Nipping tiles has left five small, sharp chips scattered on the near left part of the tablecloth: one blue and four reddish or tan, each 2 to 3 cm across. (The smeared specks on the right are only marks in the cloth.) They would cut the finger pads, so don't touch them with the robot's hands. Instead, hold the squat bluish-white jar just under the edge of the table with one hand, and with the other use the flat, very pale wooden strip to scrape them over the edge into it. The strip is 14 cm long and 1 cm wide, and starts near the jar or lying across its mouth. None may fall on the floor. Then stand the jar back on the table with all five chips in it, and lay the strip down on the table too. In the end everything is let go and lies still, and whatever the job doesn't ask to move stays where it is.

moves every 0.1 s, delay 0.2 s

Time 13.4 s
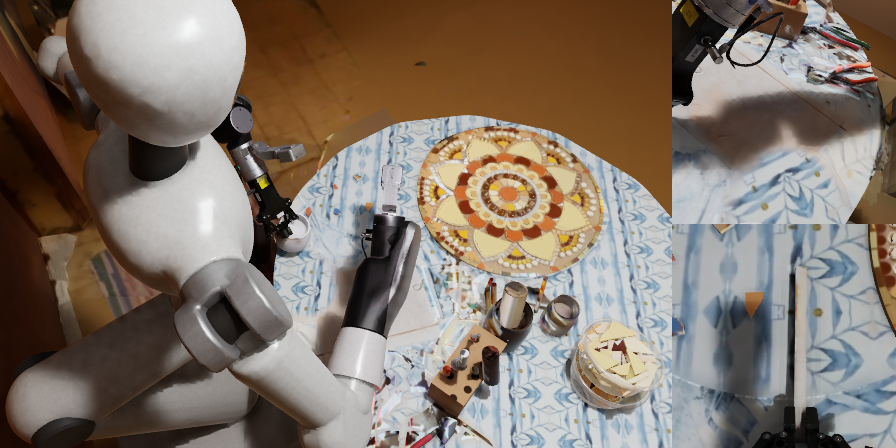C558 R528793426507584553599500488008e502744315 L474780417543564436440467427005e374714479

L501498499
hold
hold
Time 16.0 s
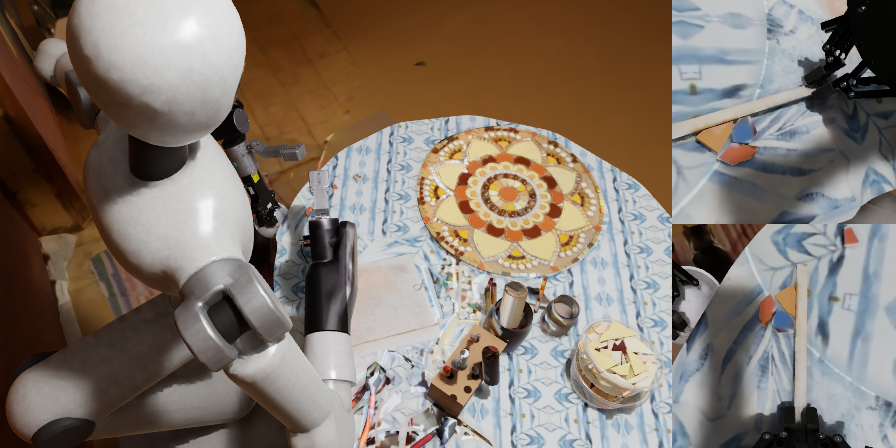C558 R492800428496585553600500508008e495747314 L463808442535579450468460414005e373714478

R490502498e504498500
R491501499
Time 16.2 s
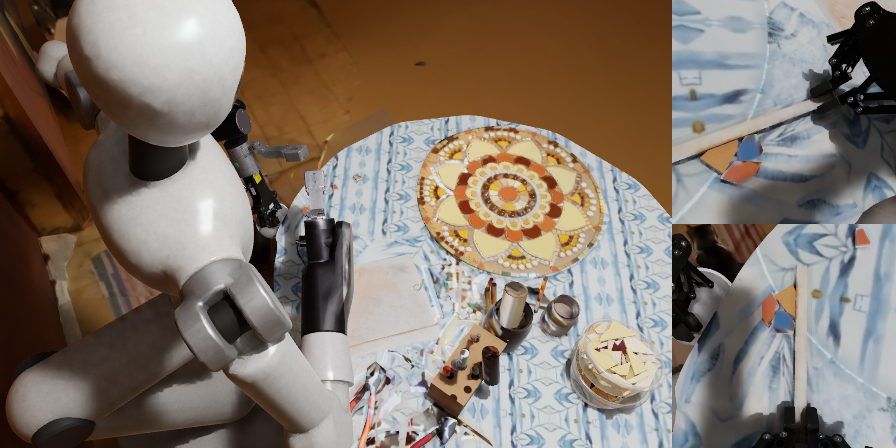C558 R490800428495585553600500509008e495747314 L464808442535579450468460414005e373715478

R493500498500499500492
R492500498500498500492
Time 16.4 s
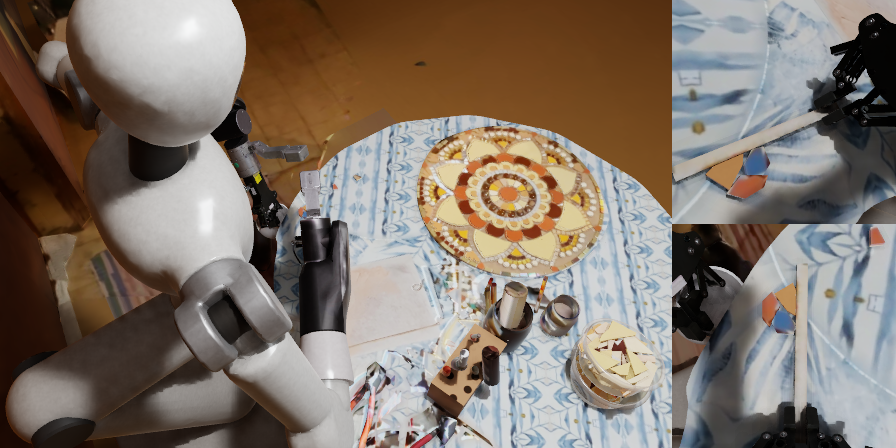C558 R487800428495585553599500510008e495747314 L464808442535579450468460414005e373715478

R491501497
R495502498
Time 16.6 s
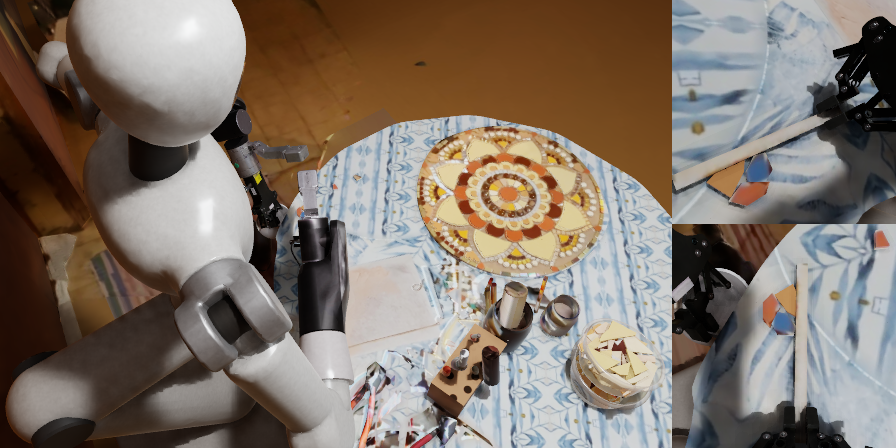C558 R486800428495585553599500511008e495747314 L464808442535579450468460414005e373716478

R498502498
R499502499e504498500
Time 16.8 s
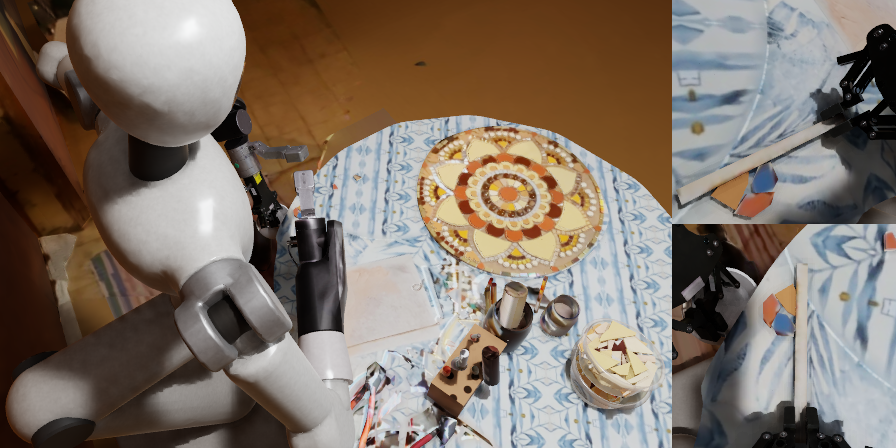C558 R485800427494585553599499512008e495747314 L464808442535579450468460414005e373716478

R499502499e504498500
hold
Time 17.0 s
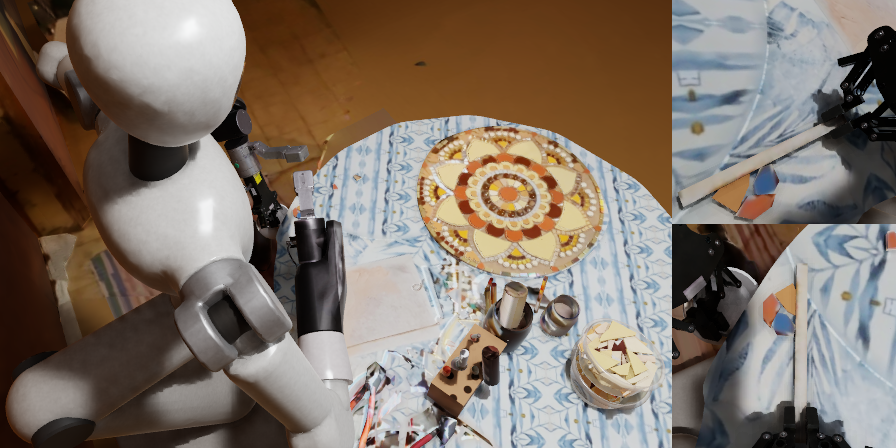C558 R484800427494585553599500512008e495747314 L464808442535579450468460414005e373716478

hold
hold
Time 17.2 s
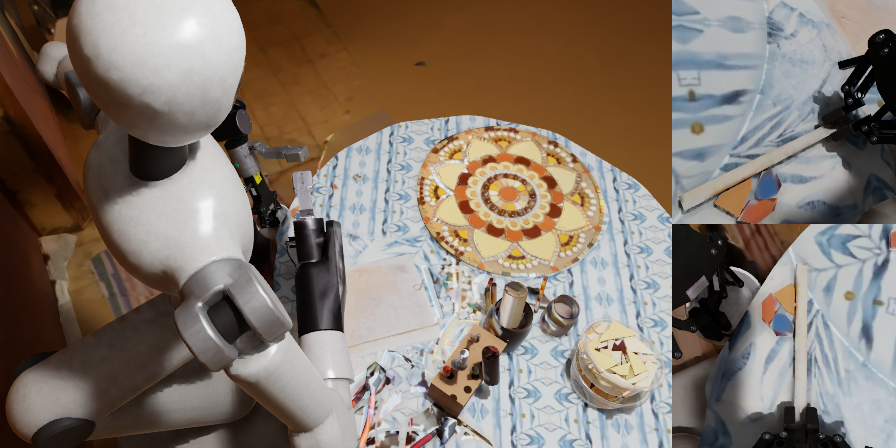C558 R484800427494585553599500512008e496747314 L464808442535579450468460414005e373716478

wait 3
R496500499 L500500499
R492500498499499500493 L500500498
R489500498 L499500498
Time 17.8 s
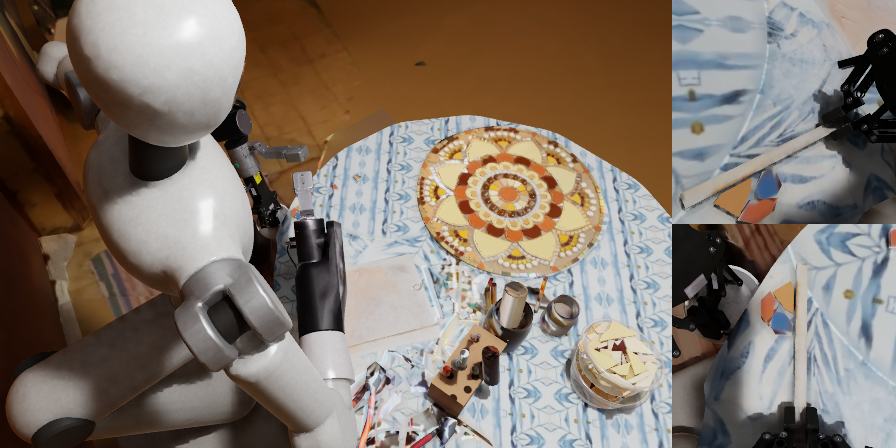C558 R484801427494585552599499512008e496747314 L464808442535579450468460414005e373716478

R489500499498499501492 L499500497
R490500499 L499500497
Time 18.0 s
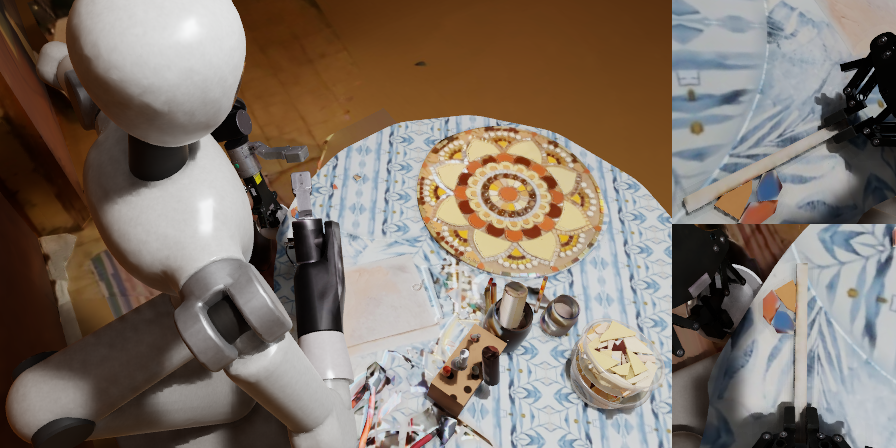C558 R483801427494585552599499512008e495747314 L464808441535579450468460414005e373716478

R490500499 L499500497
R493500499 L499500498
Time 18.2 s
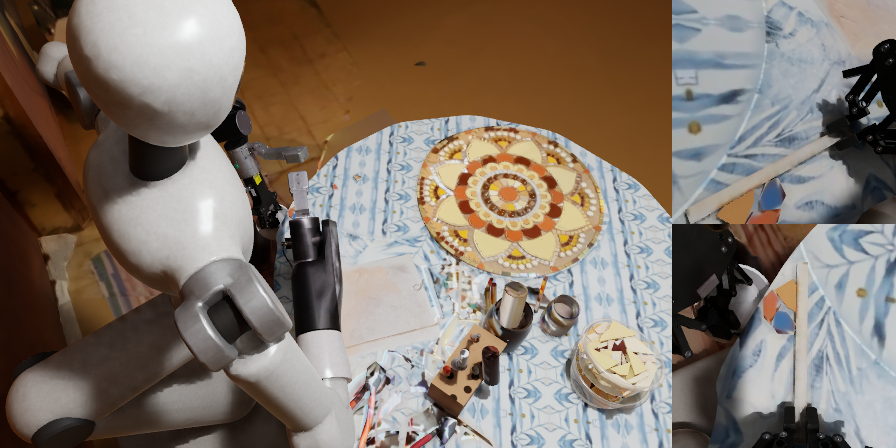C558 R482801427494586551599500513008e495747315 L464808441535579450468460414005e373716478

R495500499e505498501
R496500499e506498501 L500500500
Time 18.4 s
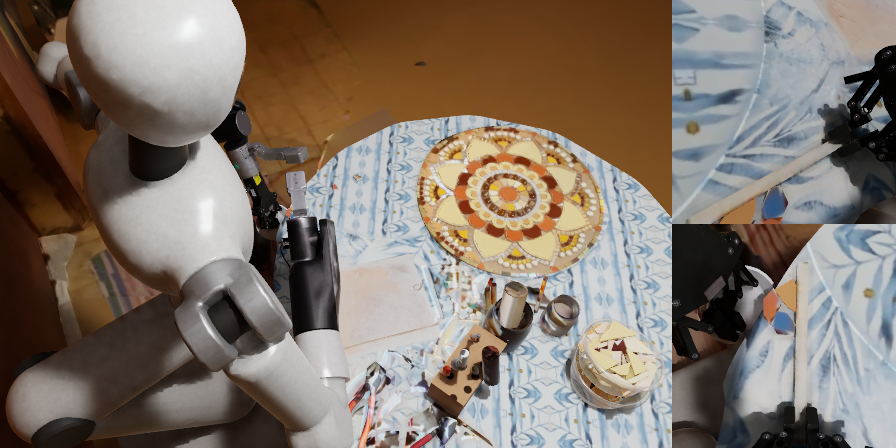C558 R480801426493586551599500513008e494747315 L464808441535579450468460414005e373716477

R497500499 L500500501
R496500500 L501500501
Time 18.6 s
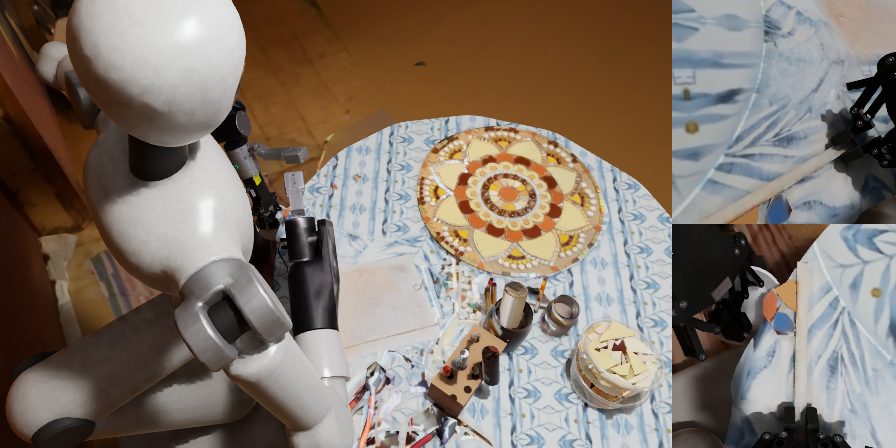C558 R479801426493586550599501513008e495747315 L464808441535579450468460414005e373716477

R494499500 L501499502
R494499499 L500499500
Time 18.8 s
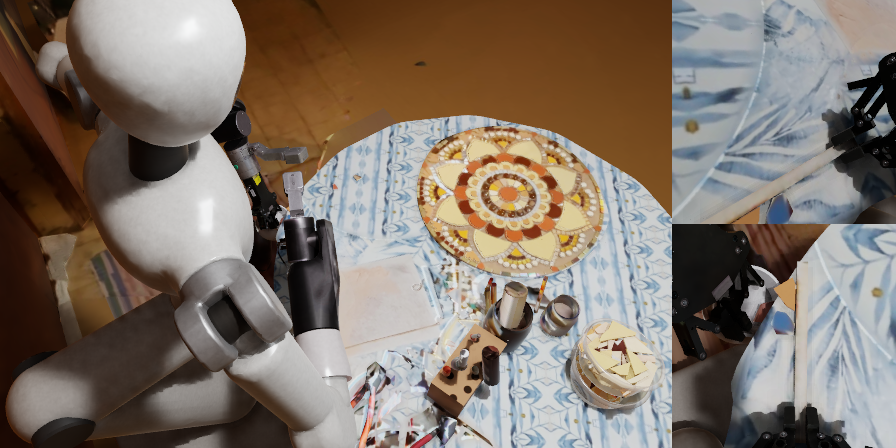C558 R479801426493586551599500513008e495747315 L463808441535579450468460414005e373716477

R495500499e505498501 L499500498
R496500500e507497501 L498500494500501499496
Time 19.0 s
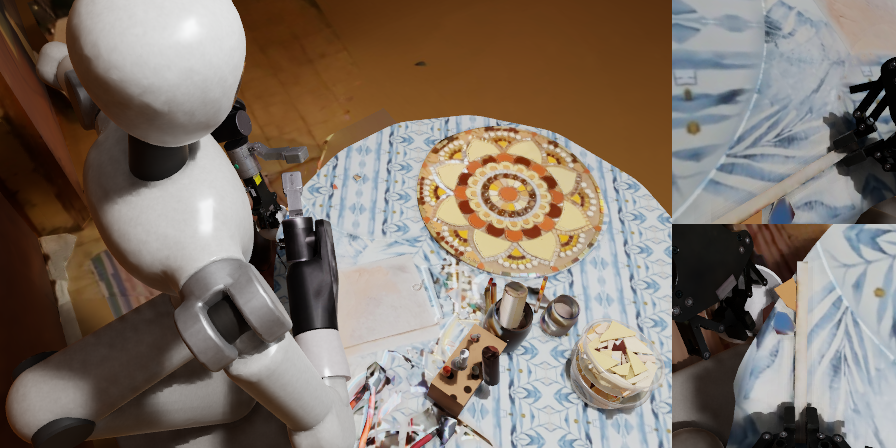C558 R479801426493586550599500513008e495747315 L464808441535579450468460414005e373716478

R499499500 L496500489500503499496
R496499500 L495499488499504500496
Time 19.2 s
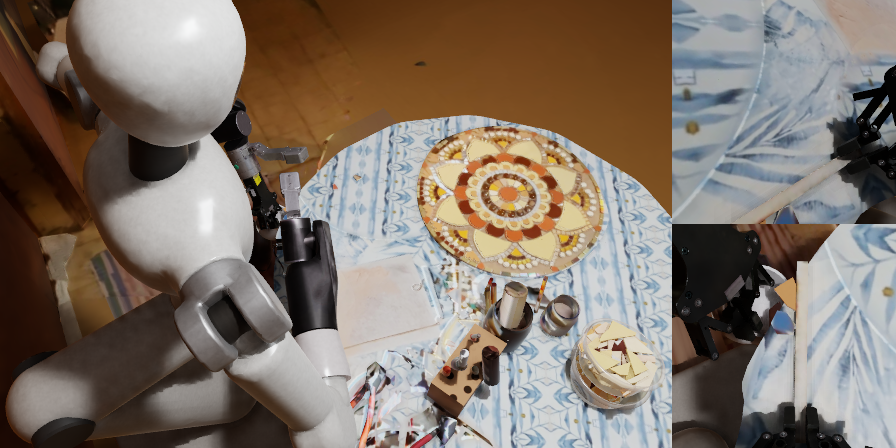C558 R477801426493586550599501513008e495747315 L464808441535579450468460414005e373716477

R493499499 L495499490499504500496
R489500499 L497499494500504500496
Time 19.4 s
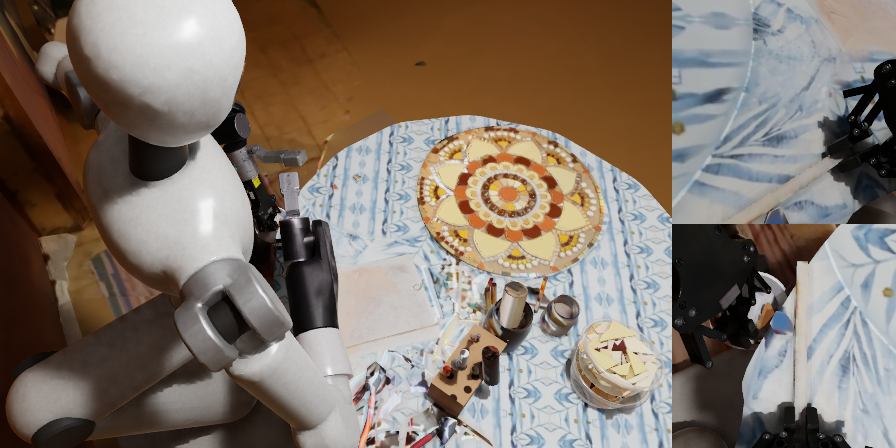C558 R477801426493586550599500513008e496747315 L463808438534579449466460415005e373716477

R488500499e502500501 L498499496
R502490502e510496504
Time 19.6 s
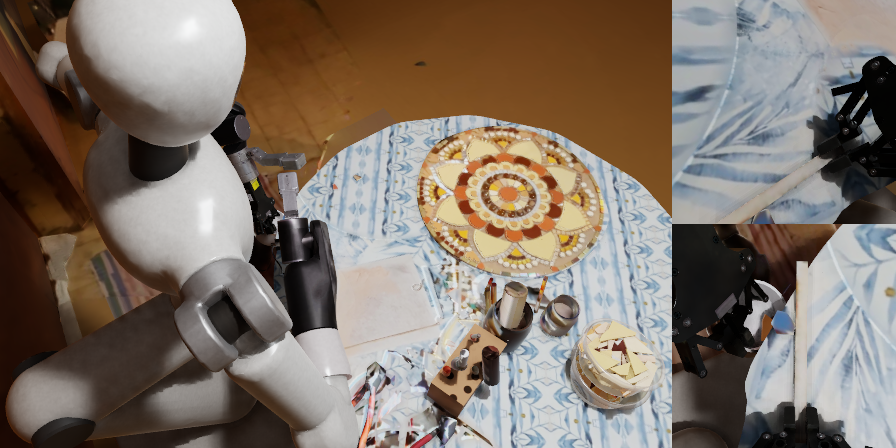C558 R476801426493586550599500513008e496747315 L462808437532579448463459416005e373716477

R518479505
R531483512501503499492
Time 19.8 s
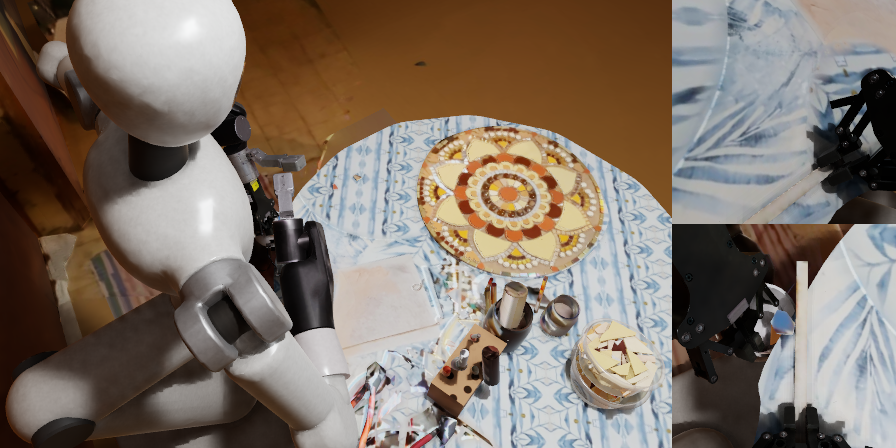C558 R474800425493586550599501513008e496747316 L461808436532579447462459417005e373716478

R534493516501505499493
R534498517500505500493e517492513
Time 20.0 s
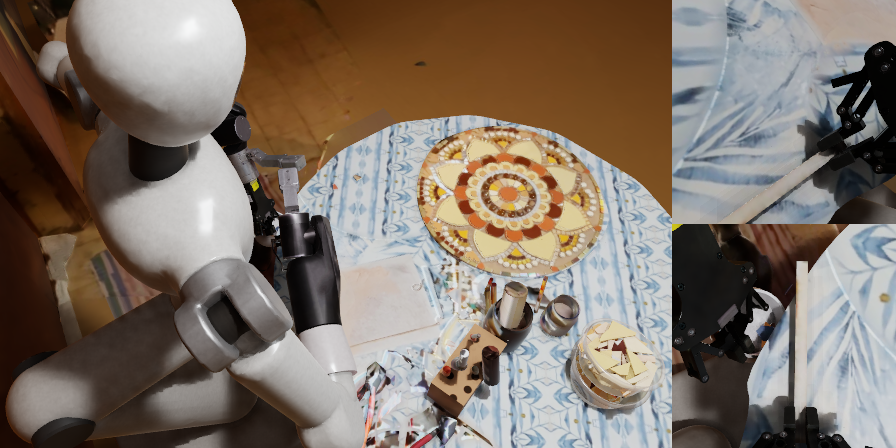C558 R478797427493586550599501513008e499746317 L461808436532579447462459417005e373716478

R534497518501505500493e520491515 L502500504500499500496
R538497519501505498493 L504500509500498500496
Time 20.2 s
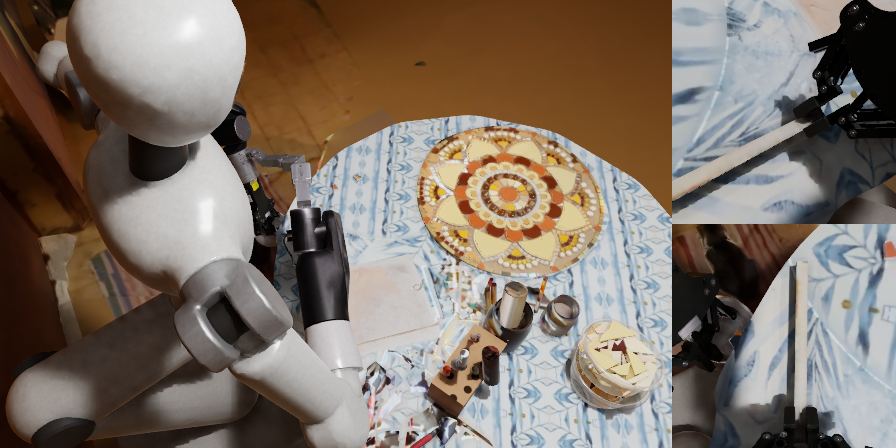C558 R484796429495586550600501509008e501745319 L461808436532579447462459417005e373716478

R535499517500505499493 L505500512500496500496
R533498518500505500492 L507499516500497500496
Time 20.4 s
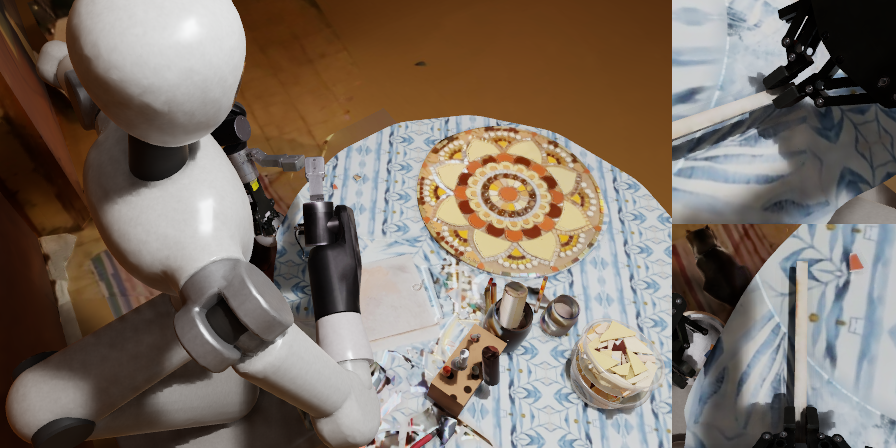C558 R491796433497586551600500506008e505743322 L461808437532579447463459417005e373716478

R533497518501505500493 L507500518
R534497518501505500492e518487515 L508500520
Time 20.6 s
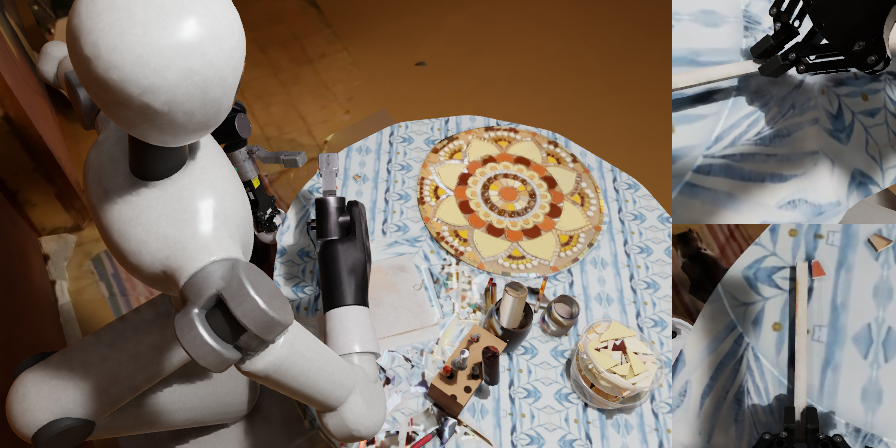C558 R498796436499586550600500502008e507742324 L462808439533579448465459416005e374716478

R534497518500505500493e519485516 L508500519501501499496
R537498518500505498493 L508499518501504499496
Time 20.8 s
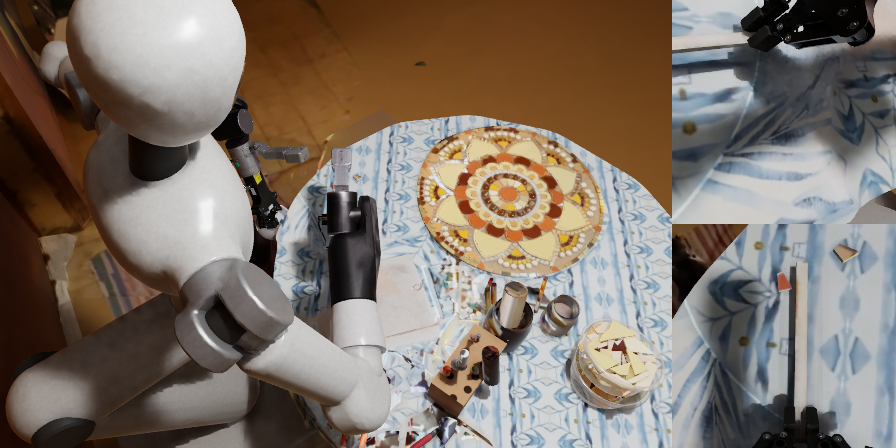C558 R505796439500586551600501498008e509740327 L463808442533579448465459416005e375716478

R533498518501505499493 L508499518500505499496
R519506514500503500493 L510499522500506499496
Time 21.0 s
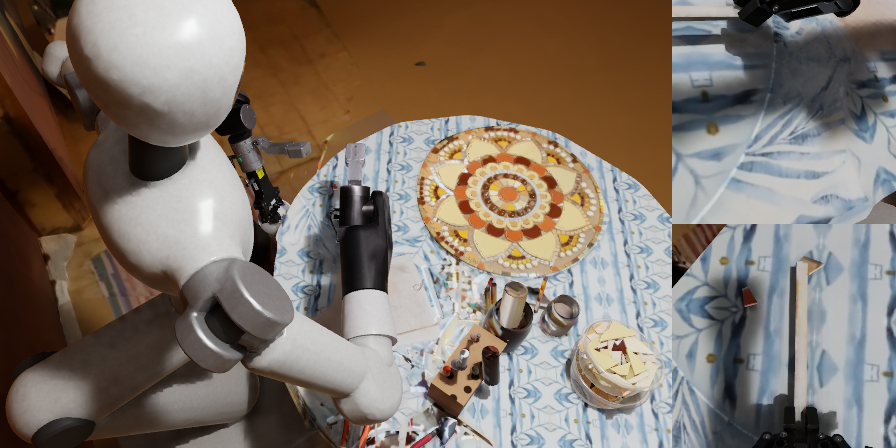C558 R512796442503586551600500495008e513738330 L464808446532579448464459416005e376716479

R508513511500502500493e505494511 L511500525500507500496
R489512507e501499507 L514499526501508499496
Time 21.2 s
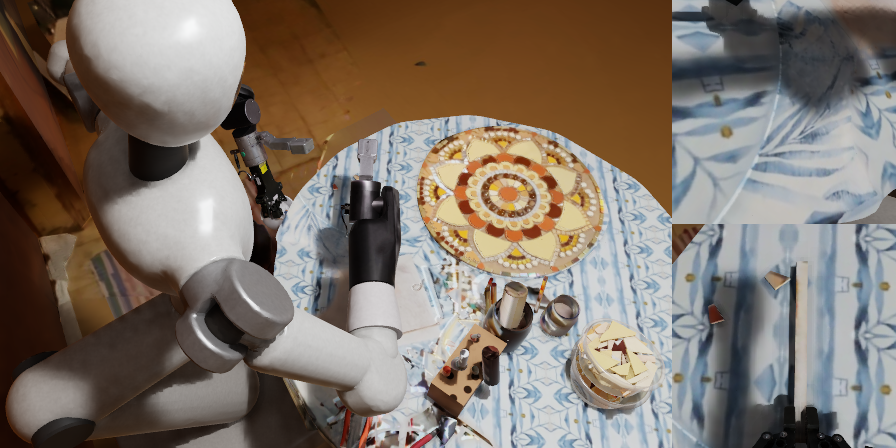C558 R518797445505586551600500491008e514736333 L466808449530579446460459418005e378716480

R480507503 L515499526500509499496
R467502504500498501493 L515498524500509499496
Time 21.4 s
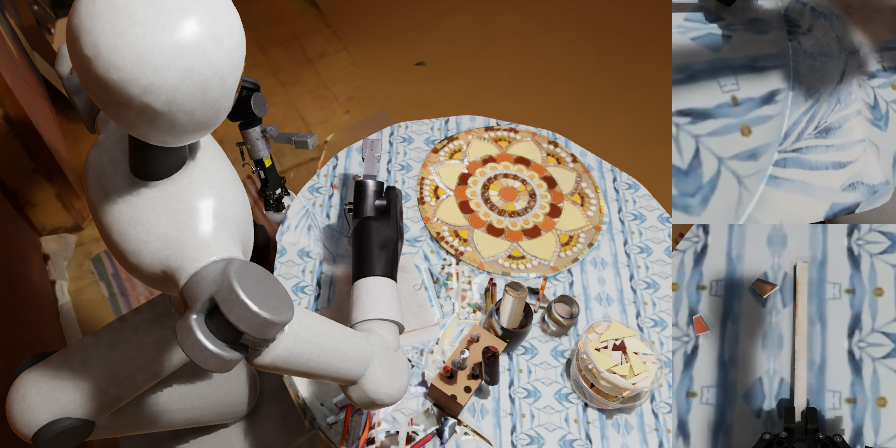C558 R519799447505586550599500490008e515736335 L467808454526579445455459420005e382717482

R460502503499497502493 L516499523501507499496
R469500503 L513498515500505499496
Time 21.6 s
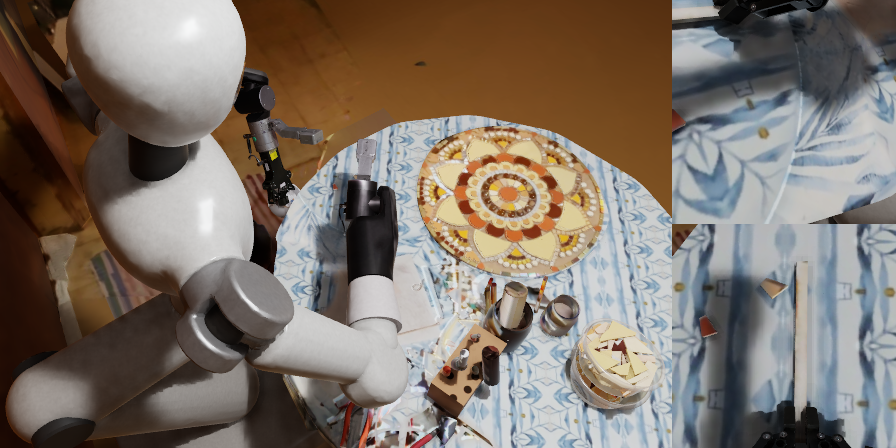C558 R515800447506586550599499490008e514737336 L469808459522579443450459424005e387719483

R473500503 L511499513500503499496
R476501502e498501504 L510499512500502500496
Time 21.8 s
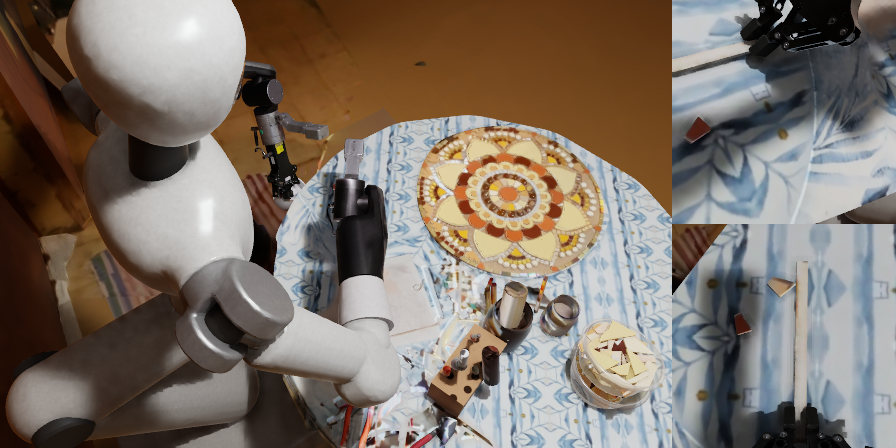C558 R508800448505587550600499492008e511739336 L471808463520579442446460426005e391719484

R474500502e501499505 L510499511e515496506
R483499501500498499492 L509499508500501499496e513494507
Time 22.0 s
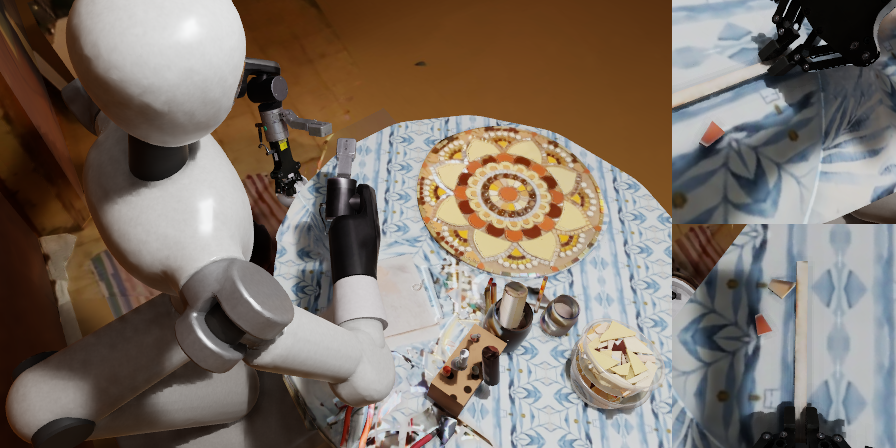C558 R504801448504587550600500491008e510739337 L473808465519579442444459427005e394720484

R487498502 L506499508
R488499502 L504499507
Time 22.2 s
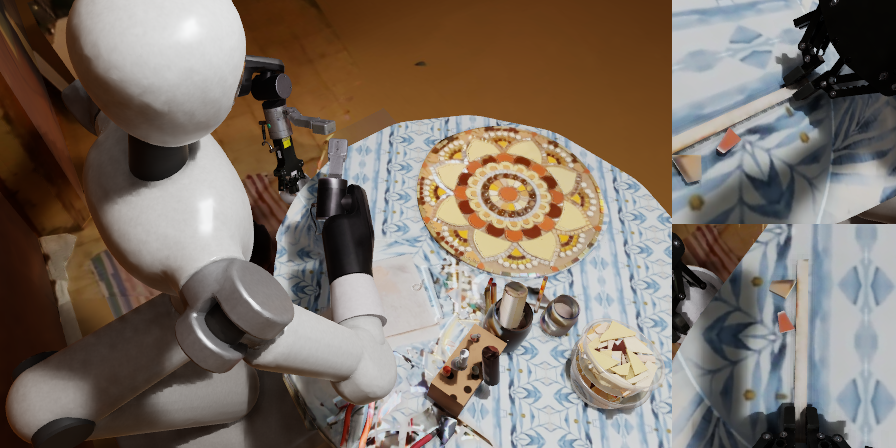C558 R500801448504587550600500492008e510739338 L475808467518579441444459428005e396720485

R488500501 L504499504500501500496
R488500501e506495505 L504499503
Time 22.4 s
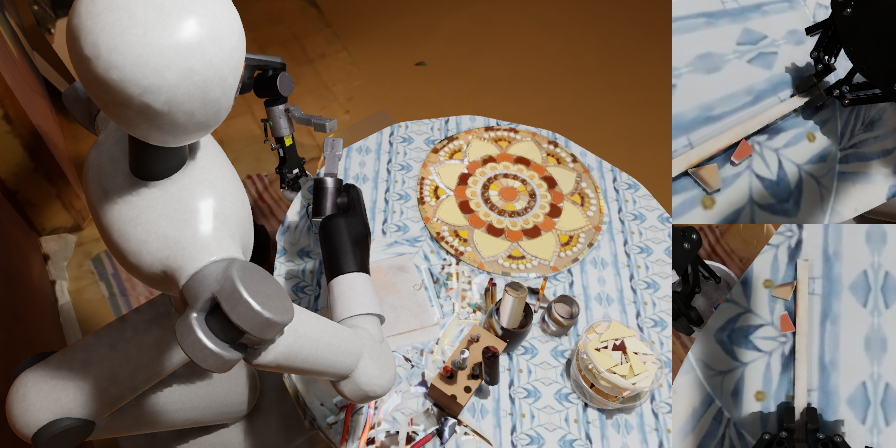C558 R498801449504587550600499493008e509740338 L475808468518579442444460428005e397719486

R489500501e509493506 L505499504
R495498501 L504500504e508494505
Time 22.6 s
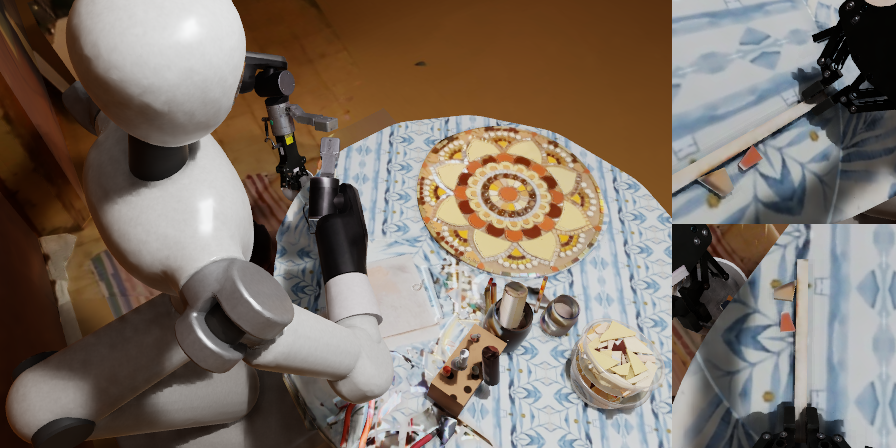C558 R496801449504587550600500492008e509740339 L476808469518579442443460428005e398719486

R493499501499499500492 L504500503e508492506
R493499501 L502499504
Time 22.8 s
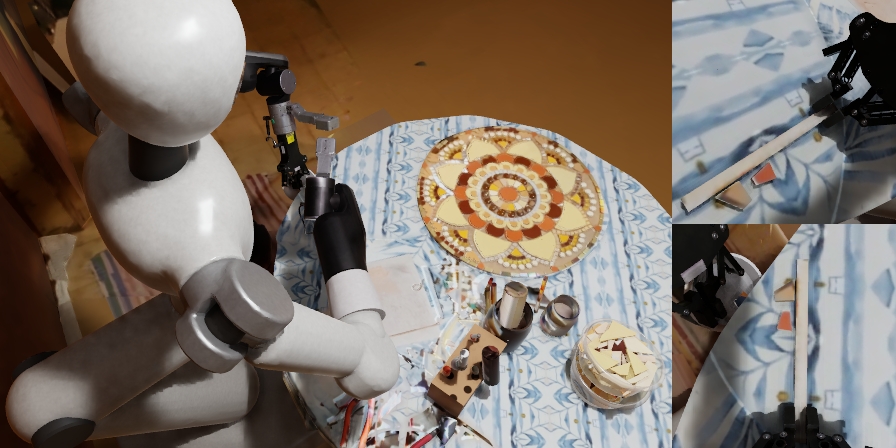C558 R494801449504587550600500493008e510738340 L476808469518579441443460429005e399719486

R495499501e505496503 L502499504
Re505496501 L501499502
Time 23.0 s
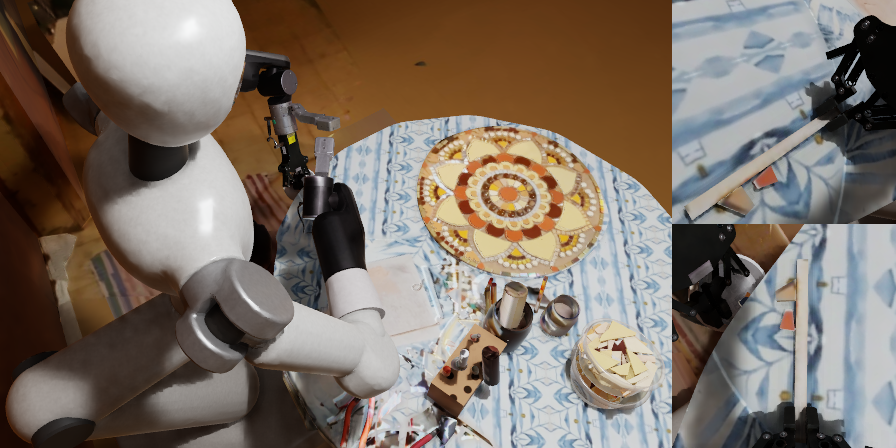C558 R493801449504587549600500493008e510738340 L477808470517579441443460429005e401717487

L502499501
hold
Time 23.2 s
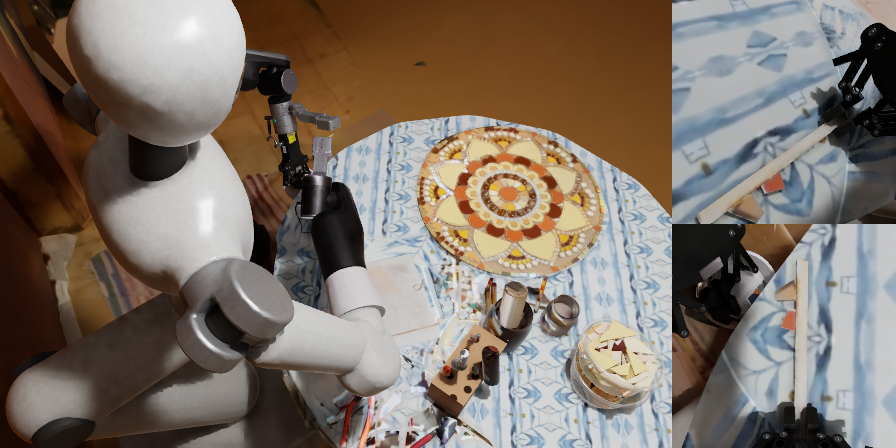C558 R492801449503587549600501493008e511738341 L477808470517579442443460429005e401717487

hold
hold
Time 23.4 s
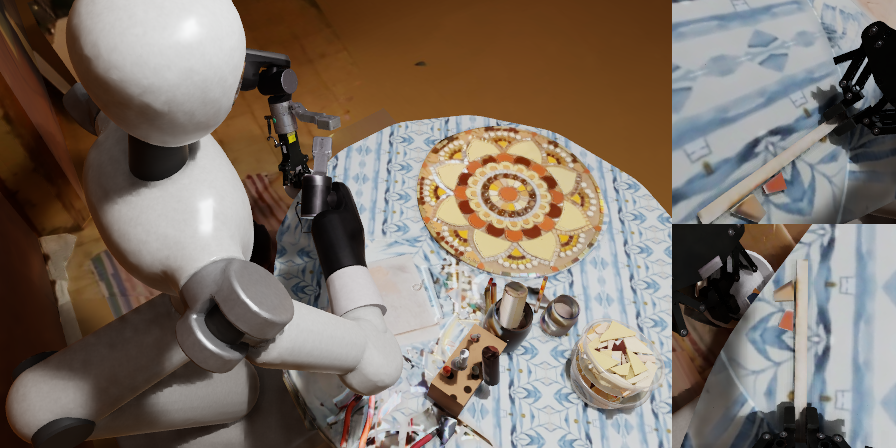C558 R492801449503587549600500494008e511737341 L477808470517579442443460428005e401717487

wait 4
R495500500 L499500500
R489500501 L498500500
R486500501499499500493 L497500499
R487500501e503496508 L497500498
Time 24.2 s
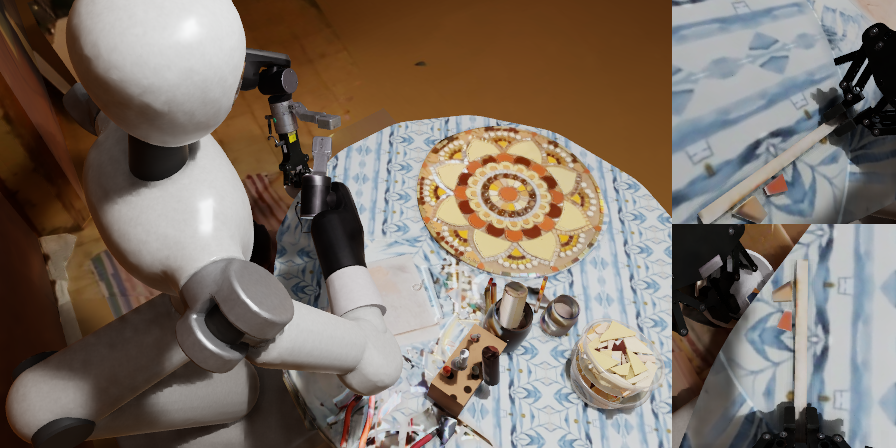C558 R492801449504587549600499493008e511738341 L477808470518579441443460429005e401717487

R489500501e507493508 L496500497
R493500501 L496500496e498493504
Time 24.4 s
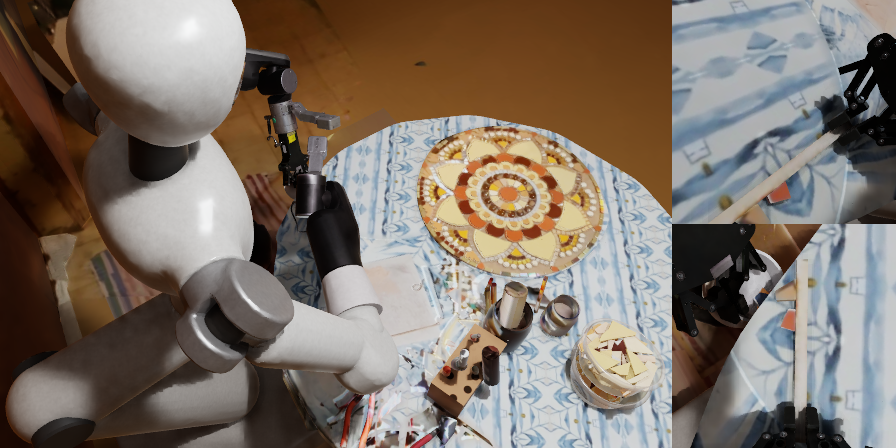C558 R489801449503587548600500494008e510738342 L477808470518579441443460429005e400717487

R493499501 L494500495e498491505
R491499501 L493500495500501500496
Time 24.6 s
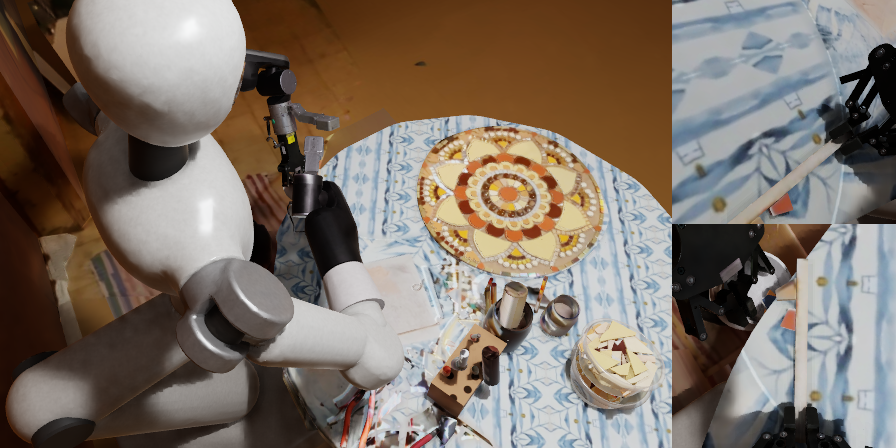C558 R488801449503588548600500494008e511737343 L477808469518579441443460429005e400716488

R490500501e503496506 L492500493
R490501500499499501492e505494506 L492500492
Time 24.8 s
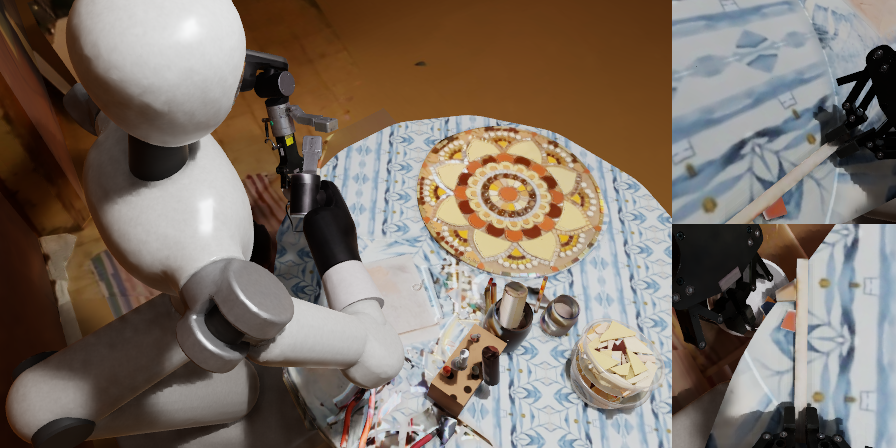C558 R487801449504587548600499494008e511737343 L475808468518579441443460429005e399715489

R496499501 L493501494
R496499501 L494501495501498501496
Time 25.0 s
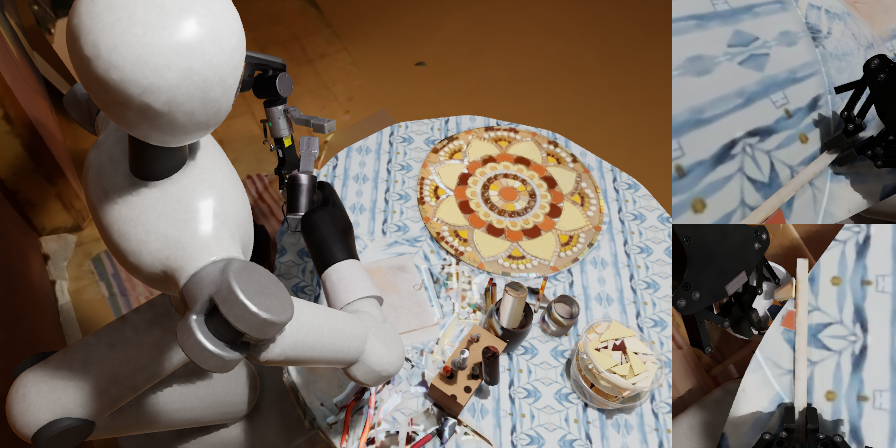C558 R485801449503588548600500494008e512736344 L474808466518579441442460429005e398714489

R495500501 L495500495501497501496
R494501500 L494500494500497500496
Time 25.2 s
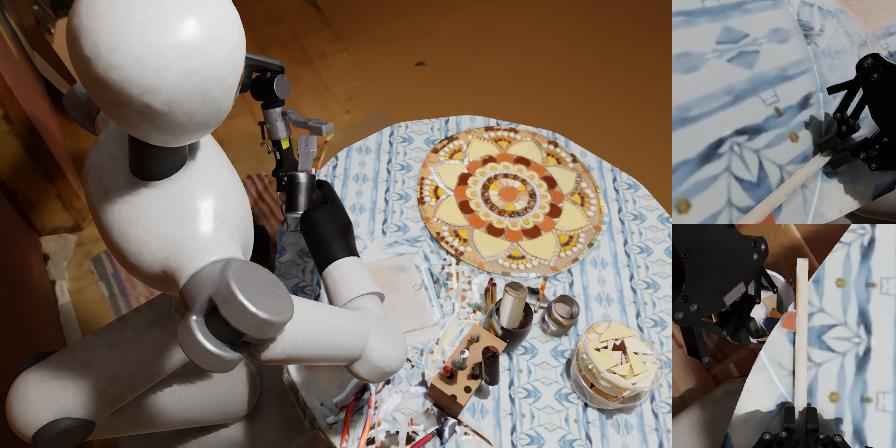C558 R485801449503588548600500495008e512736345 L473808465518579441442460429005e397714489

R495501499e505494504 L497500497
R493501499e506494505 L496500498
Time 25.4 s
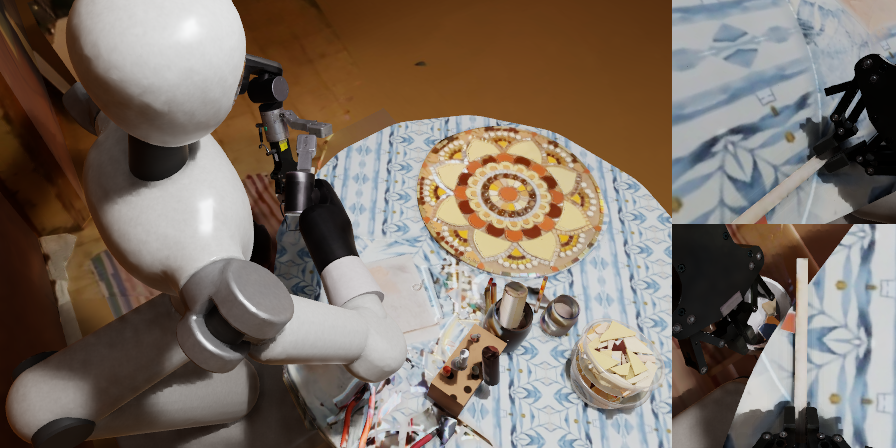C558 R484800450503588548600499495008e512736345 L473808464519579442444460428005e396713489

R495499501 L498500498500498500496
R494500501 L498500499
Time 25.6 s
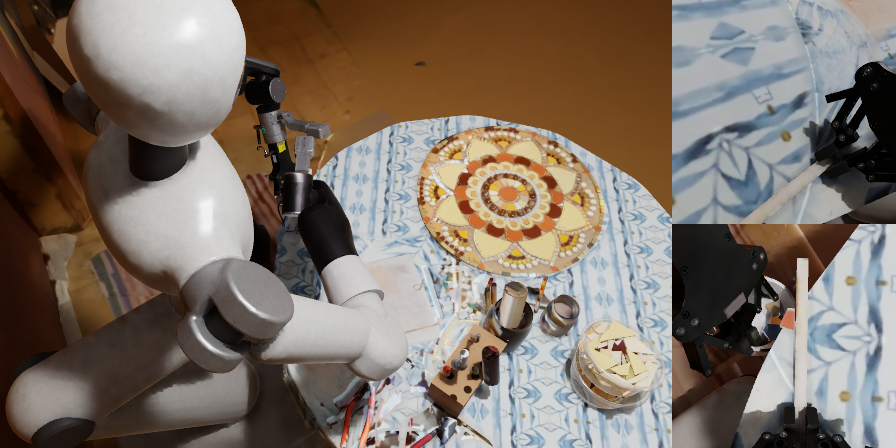C558 R483801449502588547600501495008e512735346 L472808463520579442445460427005e395713489

R495500501 L498500500
R497500500
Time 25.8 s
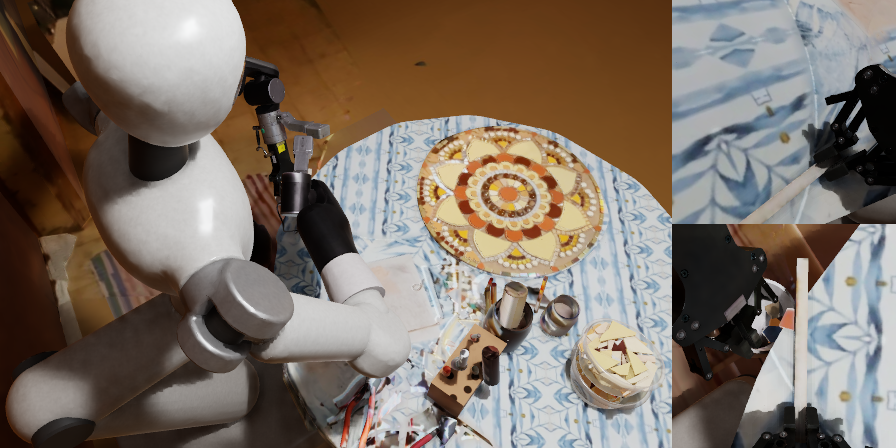C558 R482801449503588548600499495008e513734347 L472808462520579442445460427005e394713489

R498500500
R498500500
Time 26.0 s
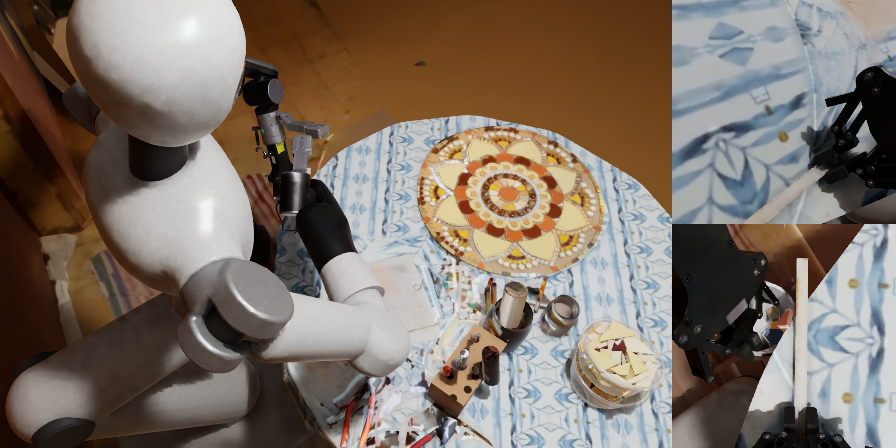C558 R482801450503588548600499495008e513734347 L471808462520579442446460426005e394713488

R498500500
R498500500
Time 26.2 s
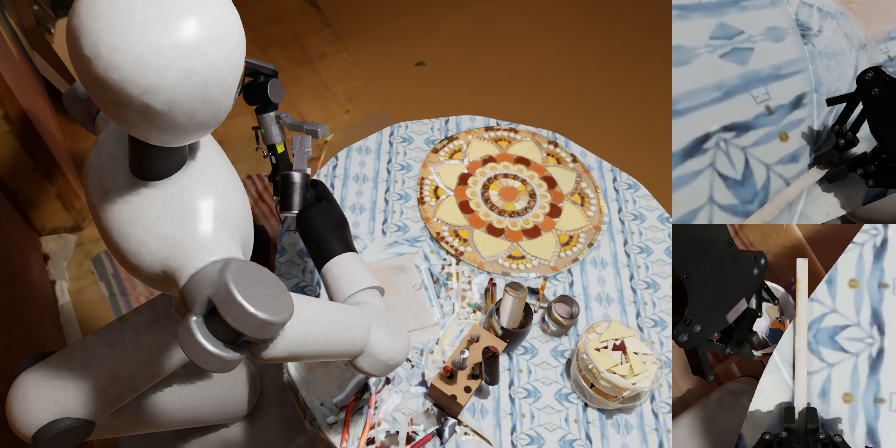C558 R482801450503588548600499495008e513734347 L471808462521579442446460426005e394713488

R498500500
R498500500
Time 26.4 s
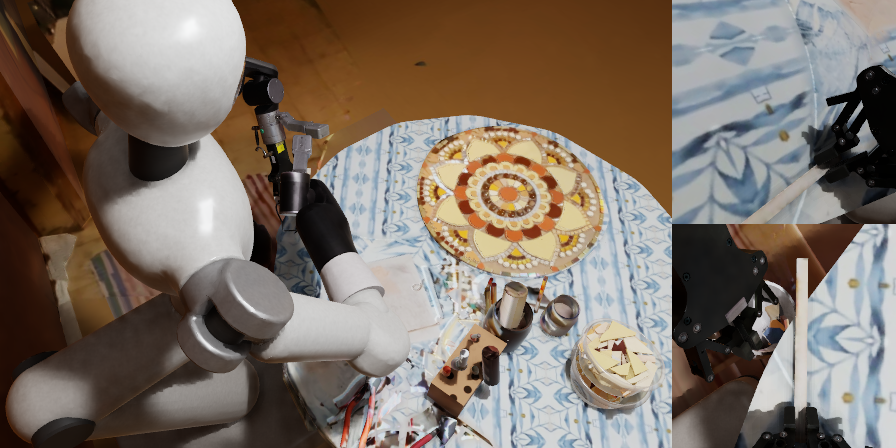C558 R482801450503588548600499495008e513734347 L471808462521579442446460426005e393713488

hold
R511492498
R523483496
R525484498
R524492490 L494497503
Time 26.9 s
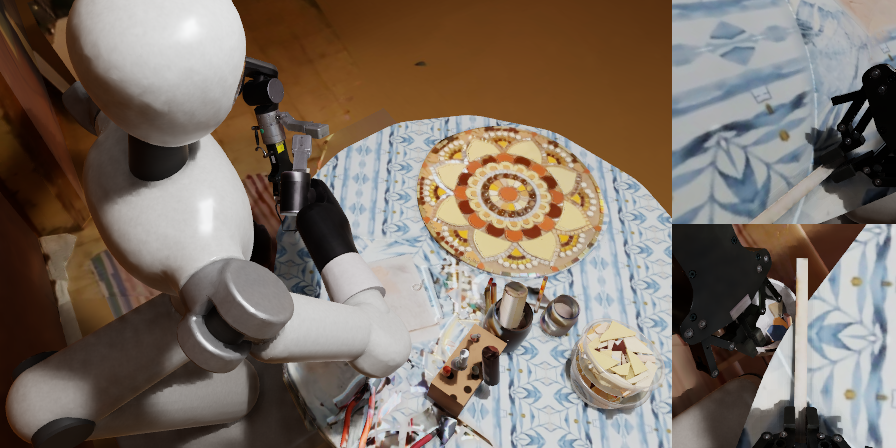C558 R483799449502588547600500495008e514734346 L471808462521579442446460426005e393713488

R525497480e520486478 L489494507
R533499475e522483473 L486493510
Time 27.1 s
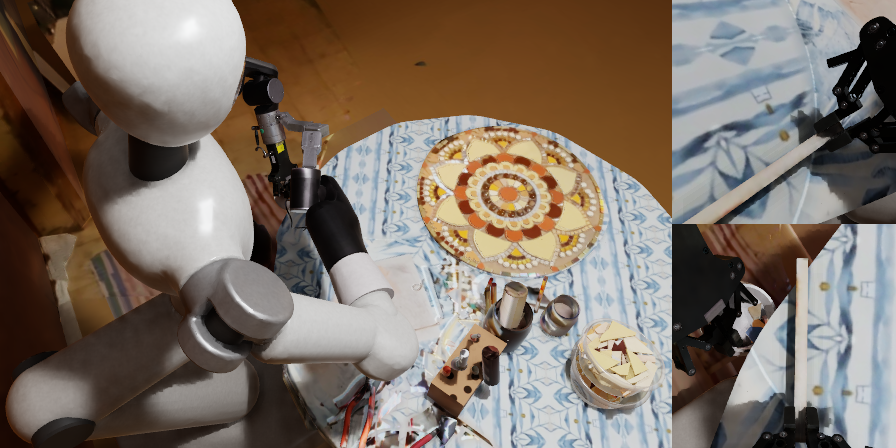C558 R487796448502588548600500495008e517732344 L471808463521579442446460426005e393712489

R524499483 L491495507
R523500483 L496484503
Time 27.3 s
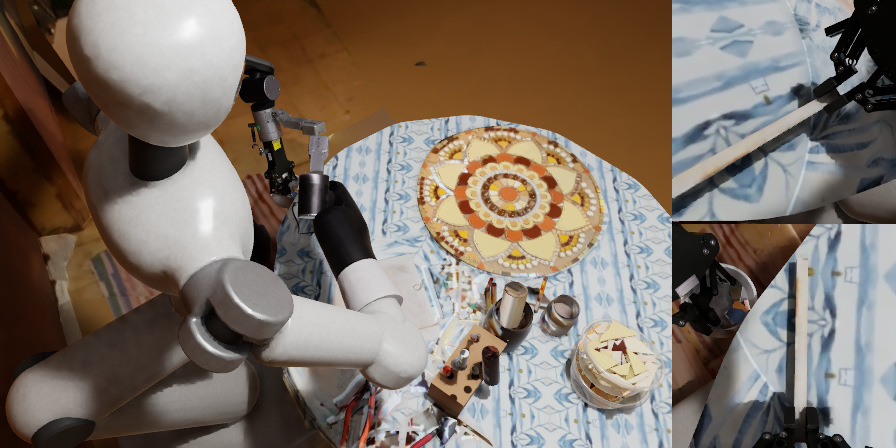C558 R492796444502588548600501495008e520729340 L469807464521579442446460426005e391711489

R524500479500501500493 L499471499
R532501473 L501463501
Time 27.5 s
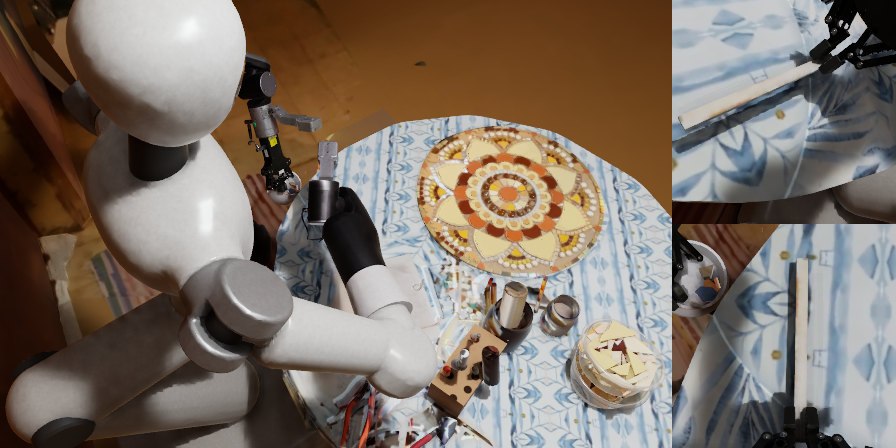C558 R496796440502588548600500495008e523727335 L467805465520579442446460426005e390709489

R522500481 L501475502
R523500482 L501476501
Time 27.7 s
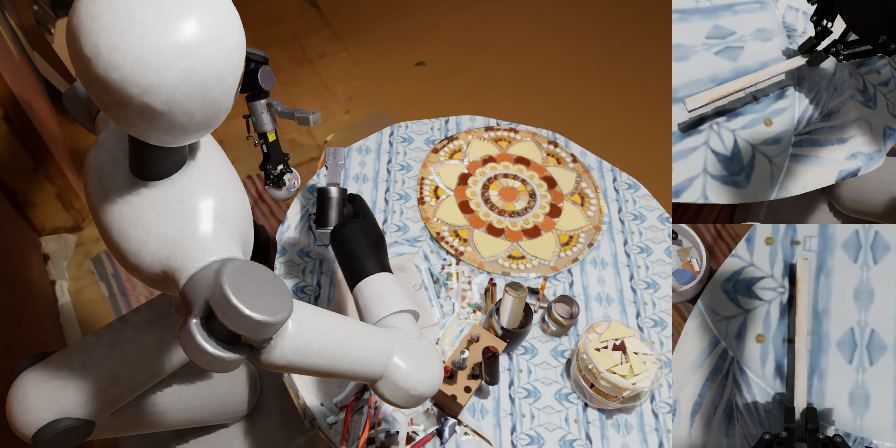C558 R501796436502588548600501495008e525725331 L467799465520579442446459426005e388706490

R524500479501501500493 L501470499
R532501473 L503463501
